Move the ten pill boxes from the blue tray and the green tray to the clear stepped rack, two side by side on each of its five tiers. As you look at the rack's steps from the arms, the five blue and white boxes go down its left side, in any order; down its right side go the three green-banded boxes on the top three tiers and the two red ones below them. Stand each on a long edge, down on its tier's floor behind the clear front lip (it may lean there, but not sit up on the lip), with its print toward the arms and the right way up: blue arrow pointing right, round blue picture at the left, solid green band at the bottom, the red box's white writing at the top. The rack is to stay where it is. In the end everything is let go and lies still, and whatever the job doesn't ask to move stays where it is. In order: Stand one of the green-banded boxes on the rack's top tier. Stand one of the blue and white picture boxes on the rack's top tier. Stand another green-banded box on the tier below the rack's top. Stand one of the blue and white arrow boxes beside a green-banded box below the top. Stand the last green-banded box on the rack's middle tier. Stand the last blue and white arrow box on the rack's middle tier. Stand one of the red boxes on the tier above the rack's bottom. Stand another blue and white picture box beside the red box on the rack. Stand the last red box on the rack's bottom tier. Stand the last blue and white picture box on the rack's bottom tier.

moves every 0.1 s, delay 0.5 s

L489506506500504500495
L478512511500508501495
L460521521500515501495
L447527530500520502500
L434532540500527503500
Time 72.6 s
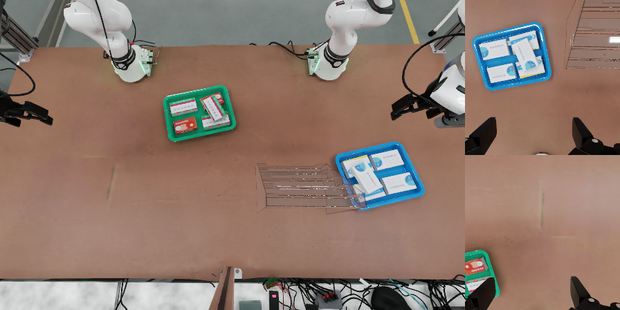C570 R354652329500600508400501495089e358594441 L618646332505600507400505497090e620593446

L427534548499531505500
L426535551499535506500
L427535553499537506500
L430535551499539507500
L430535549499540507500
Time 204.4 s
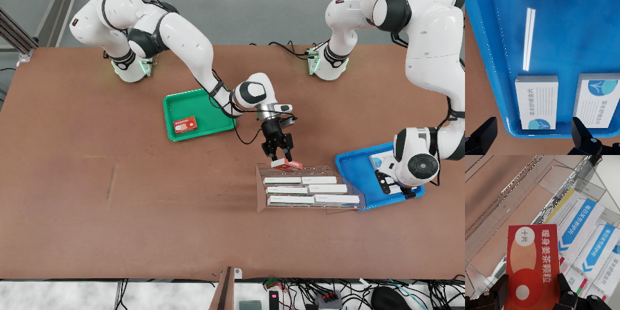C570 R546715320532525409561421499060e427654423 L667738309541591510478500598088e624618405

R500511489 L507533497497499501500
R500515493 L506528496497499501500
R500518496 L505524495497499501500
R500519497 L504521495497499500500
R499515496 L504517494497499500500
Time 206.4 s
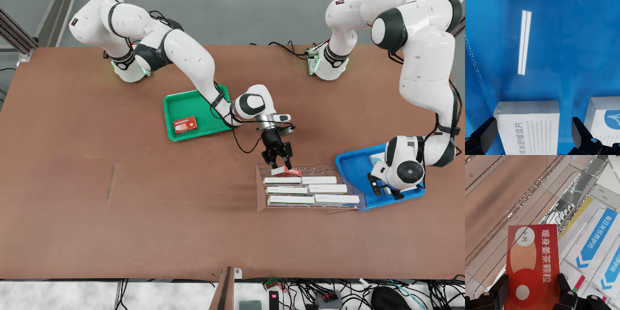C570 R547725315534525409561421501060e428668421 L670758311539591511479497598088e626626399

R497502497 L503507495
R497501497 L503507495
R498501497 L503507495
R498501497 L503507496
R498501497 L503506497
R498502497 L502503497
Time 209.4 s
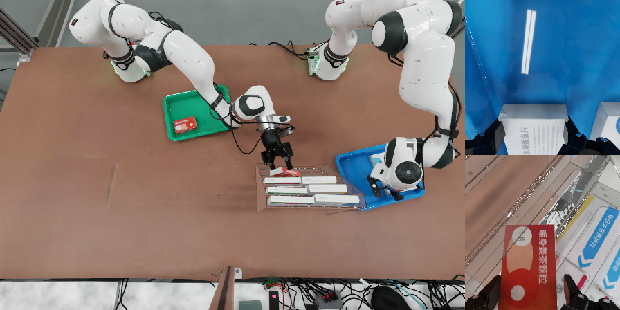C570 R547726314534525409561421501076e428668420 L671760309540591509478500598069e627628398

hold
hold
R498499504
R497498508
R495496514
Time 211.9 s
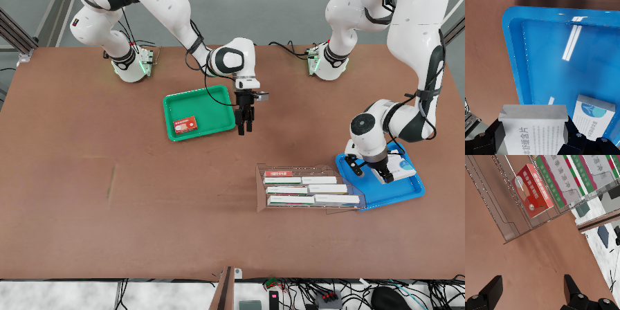C570 R507721354501559420451430448076e410616436 L643727314559577474481544588069e615603423

R441500530510549476500 L415483527459516501490
R440501531509550478500 L418488522462516502490
R440502531508551479500 L421495516466516502490
R438503532507552482500 L430504507473514501490
R437504533507553484500 L437511500477512500490
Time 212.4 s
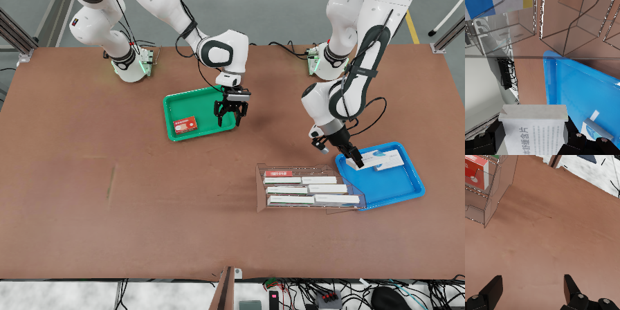C570 R489722364484574435408466483076e402608440 L614717322561549438493581558069e608598435

R438506532506550488500 L447514491483509500490
R440507531505548491500 L454515485487507499490
R445508528504542494500 L465515482493504499490
R449510526503538496500 L474514480496503499490
R456510524502531498500 L483511482
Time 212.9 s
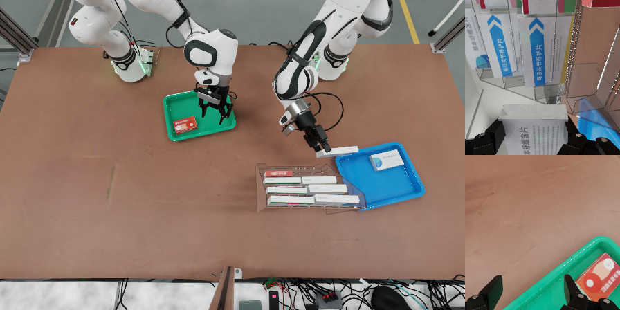C570 R471725372473587458410493543076e393602442 L583710328547513413498599514069e596601435

R461511522502527499500 L490509484
R468511519502522500500 L495507489
R474510517502518500500 L499507491
R480509514502512500500 L501506495501501498490
R485509512502508500500 L502506497501502497490
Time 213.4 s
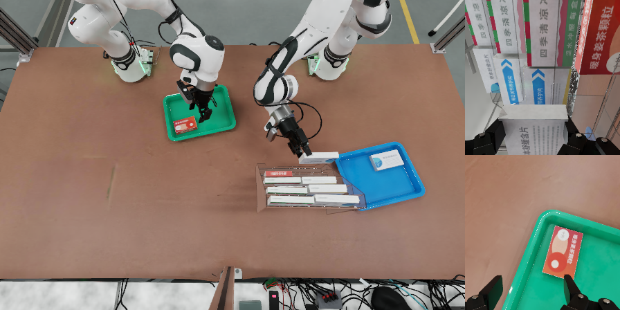C570 R452730379466592478446500584076e387599443 L567714323542501409498600500069e584611427

R490508510502505500500 L502506498502502497490
R494507508502503499500 L503506499502502497490
R496505506502502499500 L503506499502502497490
R496503505502502500500 L503506499502502497490
R496502505503502500500 L503506499502502497490
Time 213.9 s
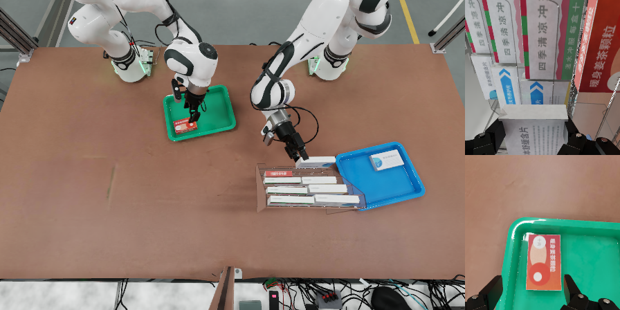C570 R443735383462591486467501595076e386599443 L565715320542500409497600498069e582613425

R497502505503502500500 L503506499502502497490
R497502505503502500500 L502506499502501498490
R497502505503502500500 L502505501
R497502505503502500500 L500503501
R497502505503502500500 L499501501
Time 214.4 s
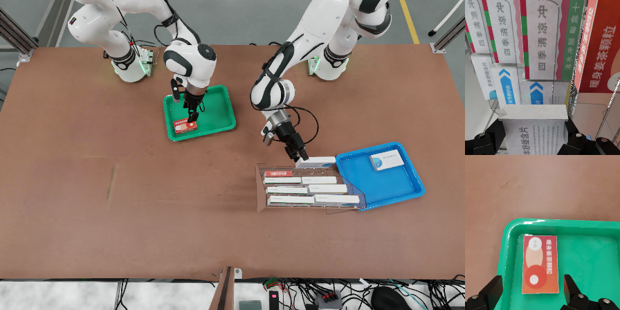C570 R442736384462592487469501595076e386599443 L565715320542500409497600498069e582613425

R497502504
R497501503
R498500502
R499500502
hold
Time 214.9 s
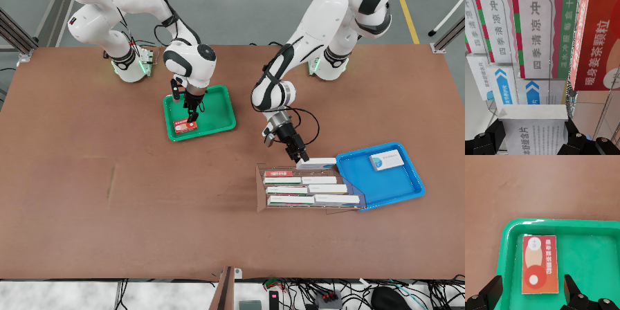C570 R442736384462592488470501596076e386599443 L566716319541499409499600499069e582614425

L500498501
L500498501
L500498502
R499511500500498501506 L499499494
R498522500500498501506 L499501487500502500490
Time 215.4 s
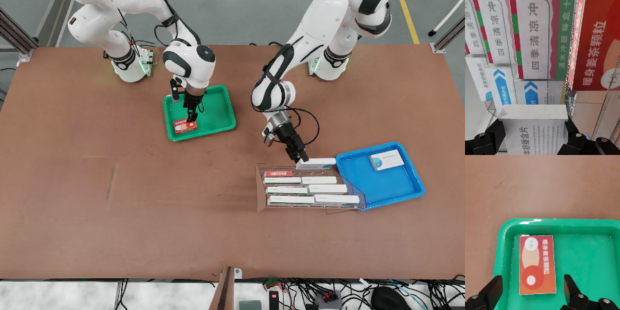C570 R441737385462592489472500596076e386599443 L566717319541500409499600500069e582614424

R498530499499498501506 L499503482
R499535497 L499504480
R500533494497498501500 L499507482
R500530492496499501500 L499509484
R501525492496499500500 L496516489500499502490
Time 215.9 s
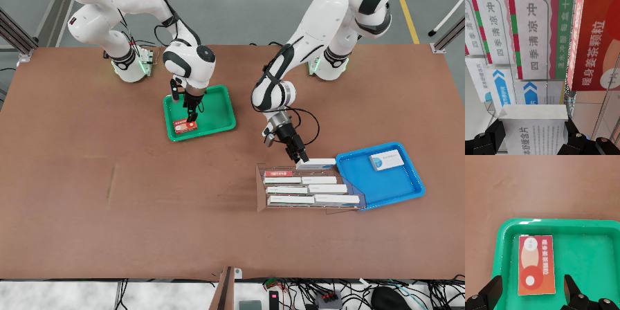C570 R441738386462592490472499596079e387599443 L565717319540500409499600500069e582614424

R503521492496500500500 L495520493500499504490
R504514492496500499500 L494519495499500504490
R504512492495500499500 L497516496499499510490
R505511491495500499500 L500513497499499515490
R504508492495500500500e511505502 L501509497499499514490
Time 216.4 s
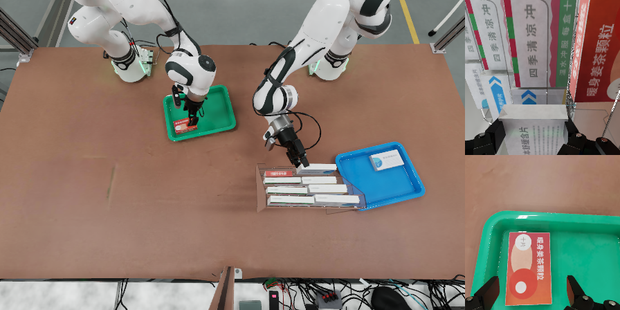C570 R439749387461591491470496595082e392603439 L566717314539500408499600500069e582615423

R504508492496500500500e511505502 L505506498499499516490
R505508493496499500500 L507504498499499519490
R507508495496499499500 L507502499499499518490
R507508496497500499500 L508499500500499519490
R506507496497500499500 L509496501500499521490
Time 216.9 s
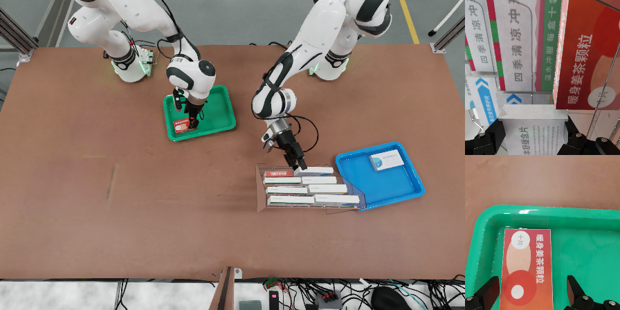C570 R439755387461592491470496595082e395605436 L565722313538503408493600501069e580618421

R506506495497500500500 L509496503500500520490
R506504495497500499500 L508495505500500514490
R507503495496500499500 L506495507500500509490
R507502495496500499500e507503504 L503495508499500506490
R506501495496500500500 L501495508499500505490
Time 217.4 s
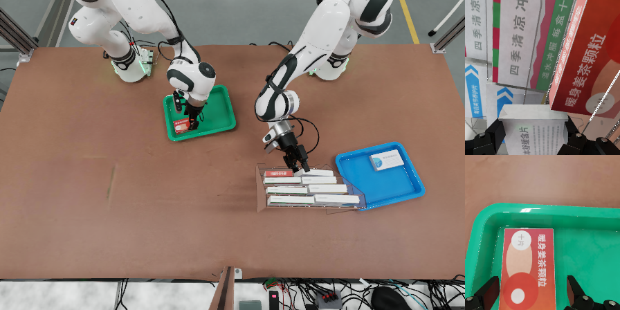C570 R438757386461591490470497595082e397606436 L566725311538510408476597500069e582617420

R506501496497500500500 L501495507499500505490
R507501498 L502495506499500504490
R507501498 L503494506499500504490
R506501497 L503494506499500504490
R506501497 L503494506499500504490
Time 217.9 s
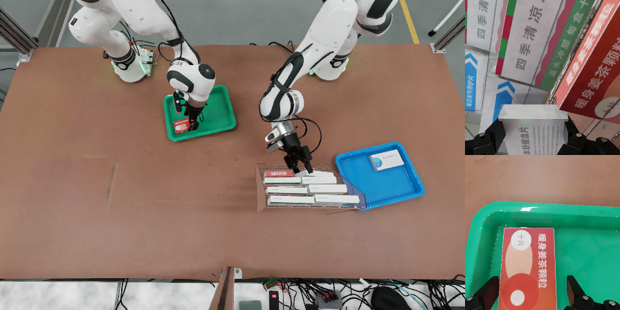C570 R438758385461591490469497595082e398607436 L568725310537514408465594501069e585615420

R506501498 L503494506499500504490
R505502499 L503494506499500504490
R503502499 L503494505499500503490
L503495504
L502496502
L501498501
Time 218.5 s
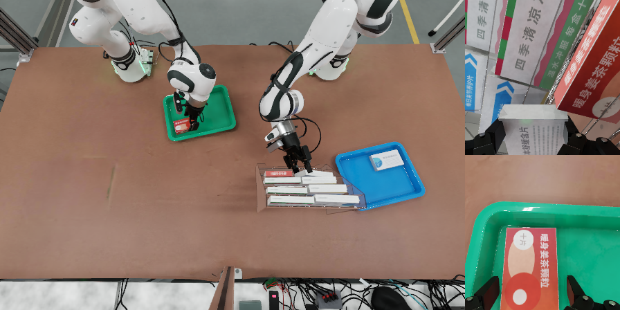C570 R439758385461591489469498595082e398607437 L568726311536515408465594501069e585615420

hold
hold
hold
hold
R500499500499500500460 L500501499500499500515
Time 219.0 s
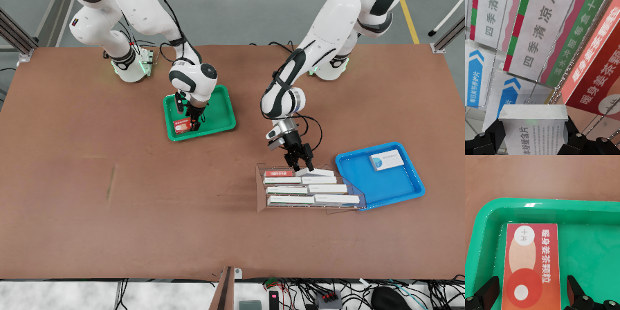C570 R440759385461591488470499595082e399607437 L569724312536515408462592500069e587613421

R500499500499500500460 L500500499500499500515
R499499500499499500460 L500500499500499500515
R499499500500499500460 L500500499500499500512
R498499500500499500460
R498499500500499500460
R498499500500499500460
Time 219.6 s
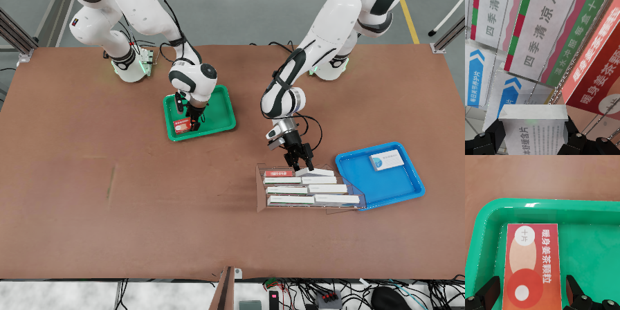C570 R440759385461591488470499595071e399607437 L569724312536515408462592500070e587613421

hold
hold
hold
hold
hold
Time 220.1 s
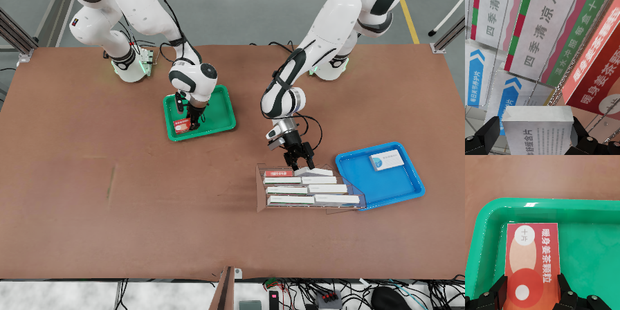C570 R440759385461591488470500595060e399607437 L569724312536515408462592500084e587613421

hold
R499496501 L499501504
R499492501 L498501508
R502480500 L496500514
R505469499 L495498520
R514458496501491500490 L501497531
R523450494502481501490 L508496540500499500500
R537449491502468503490 L527499545503497511500
R546450488501458505490 L544502546505495522500
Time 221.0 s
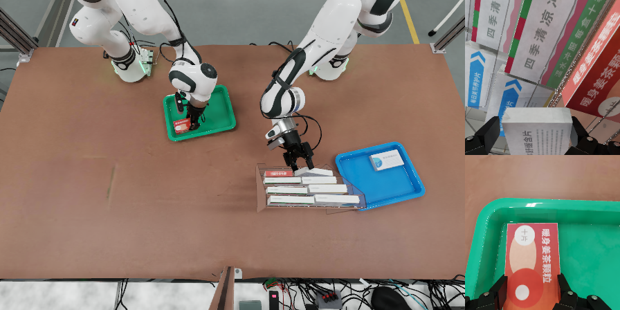C570 R440759384461591488470500595060e399607437 L568724312536515408461592500084e587613422

R551458486500453508490 L562505541509489533500
R553466485499451511490 L575506535513484539500
R553474483498450515490 L580505528516477542500
R553479482498450517490 L579503524517472542500
R553484481497451521490 L572503521516467539500
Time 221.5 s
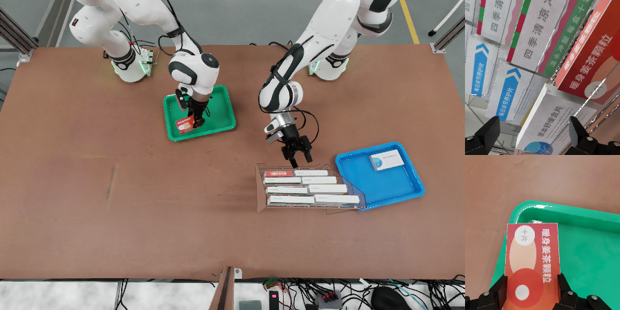C570 R448746381465592480451500587060e394603440 L568726321536518409456590500084e589610424

R553489481496452523490 L566504520514464537500
R553492480494454526490 L560506518512461534500
R554494480493454527490 L557509516512460532500
R553496480493455528490 L556509514510459530500
R553496480492456529490 L556507510507459529500
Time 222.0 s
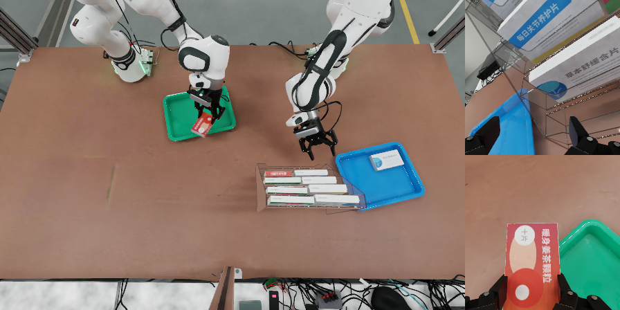C570 R466734375474587457409493540060e394603443 L594730330541551424420560497084e604600433

R552496479491457531490 L557504506504458528500
R552496479490458531490 L558503504501458528500
R553497479489459532490 L560501504499458528500
R553497478488459533490 L562501503498458527500
R554498477486460533490 L565500503498459526500
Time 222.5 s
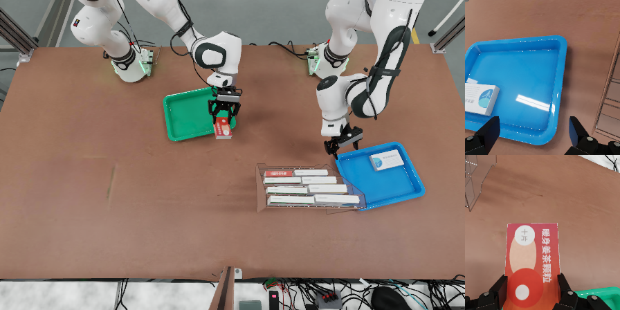C570 R484730369484575436408465482060e402607442 L618733336544580458414524455084e615596437

R555499476485461533490 L567500503499460525500
R557500474483462533490 L566500502500463522500
R559501473482463534490 L565501501502465519500
R561502470480466534490 L559504500506469514500
R563503469478467535490 L554506497508473511500
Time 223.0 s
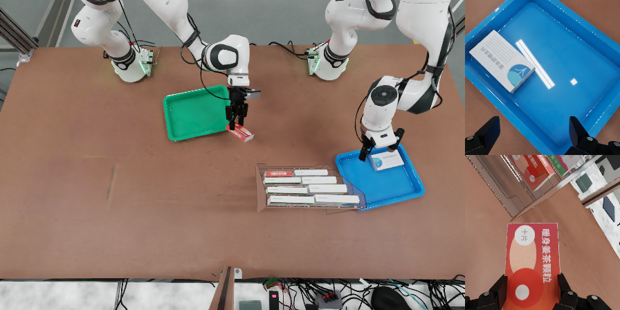C570 R501728362498562421450431447060e410614440 L641734339528594482449499414084e622596437

R562504468477471533490 L546509494508478508500
R561506467477475531490 L541512493508481506500
R556506467478480527490 L534515493507485504500
R553506468479483524490 L529517494506487503500
R547506469483487519490 L521518494505491502500
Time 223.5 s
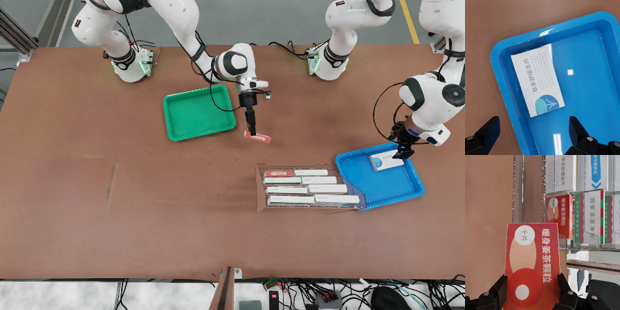C570 R519727354517546413510411455060e418623438 L666732342508599491498491400084e628597436

R542505471485490515490 L515518495504494501500
R535505472490493509490 L509516496503496501500
R529505474494496505490 L506514497502497501500
R522504477496498502490 L504510497
R516504478 L504507497
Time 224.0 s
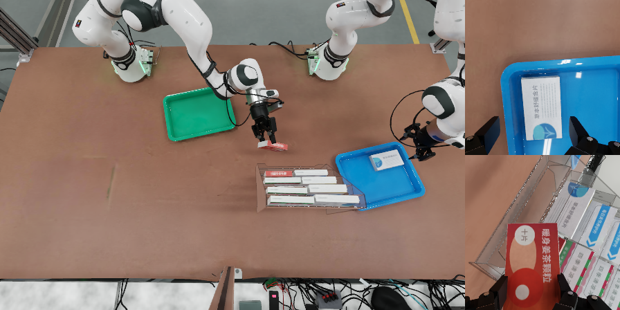C570 R535728343529531409552415488060e427639436 L679734342502600499519498402084e632600429

R511504482 L503506497
R509504486 L503506497
R507503491 L503506497
R506502494 L503506497
R505502496 L503506497
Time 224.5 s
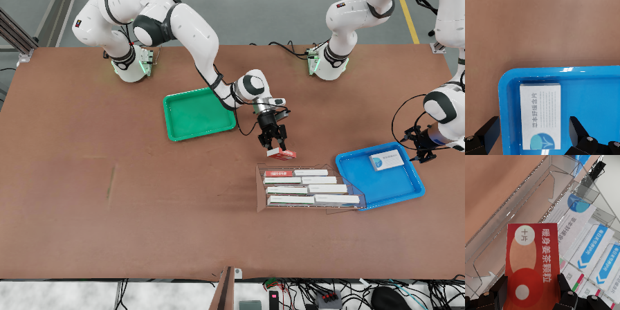C570 R544730335533524409561420501060e431652433 L682737342501600501522500402084e634602426

R505501496 L503506497
R504502496 L503506497
R503502496 L503506497
R502503496 L502505498
R502503497 L501503499
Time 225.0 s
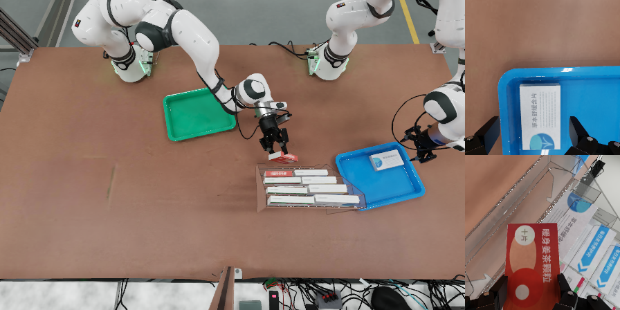C570 R546731332533523409560420502060e432656431 L682737342501600500522500402084e634603426

R501503497
R501503497
R501503497
R501503497
R501503497
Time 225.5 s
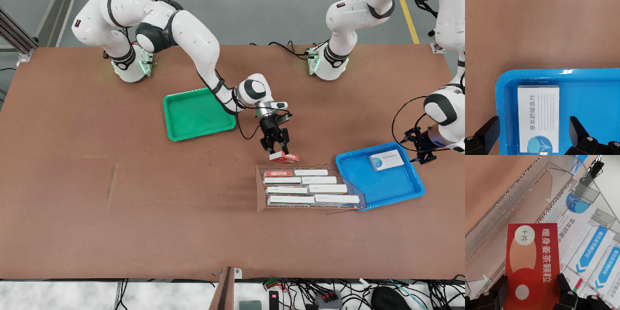C570 R547730332534523409560420502060e432656431 L683738341501600501523501403084e634603424

R501503497
R501503497
R501502498
hold
hold
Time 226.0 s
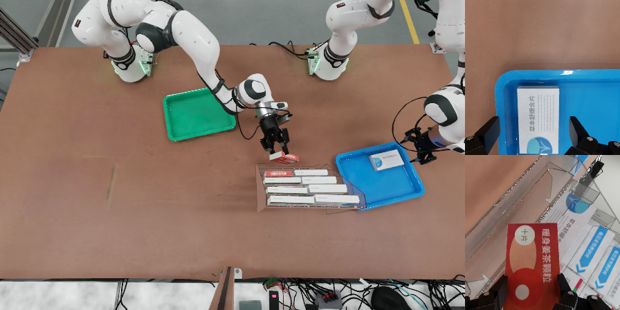C570 R547730332534523409561420502060e432657431 L683739341501600501523501403084e634604424

hold
hold
hold
hold
hold
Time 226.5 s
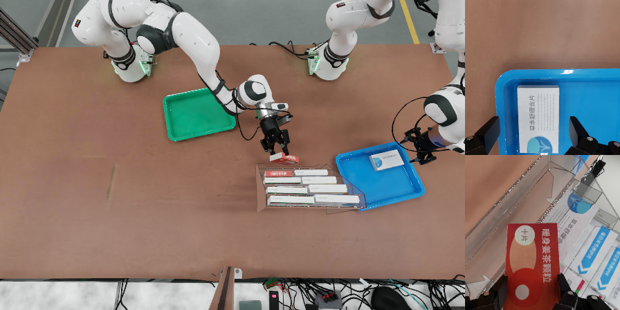C570 R547731331533523409561420502060e432658430 L683739341501600501523501403084e634604424

R499501494 L502511501500500500507
R499503488498500499490 L504523501499500500507
R499504483 L506532502499500500506
R500505481497500499490 L508538501
R501505484 L509539501
R503503487 L509536501
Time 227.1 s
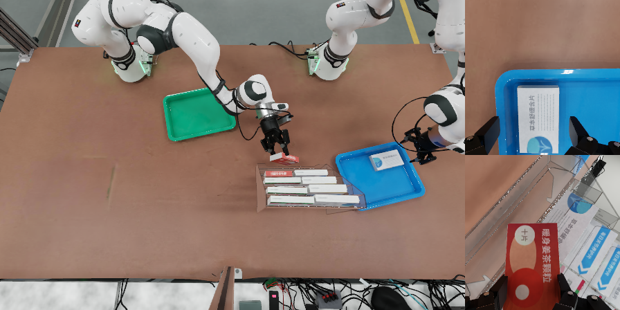C570 R547731331533524409561420501060e432659430 L683739341501600501523501403084e634604423

R504507493 L508531500498502501500
R504510496 L508526498498502501500
R503514499 L507522497498502501500
R503515499 L507518496
R502512499 L506514494498502500500
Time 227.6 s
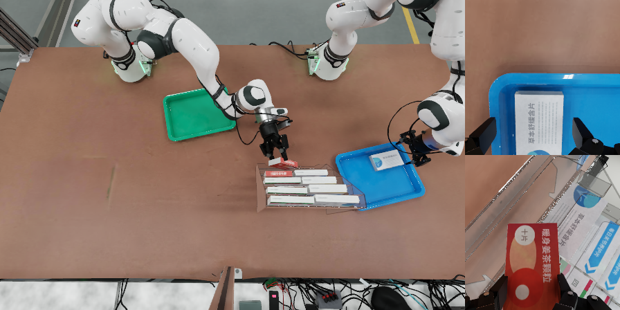C570 R546733326532523408560420501060e431662428 L683748342501600502525502403090e635607419

R502509498 L505512494497502500500
R502507498 L505511494497502500500
R502506498 L504510495498502500500
R502506498 L505510496
R501504498 L505511496
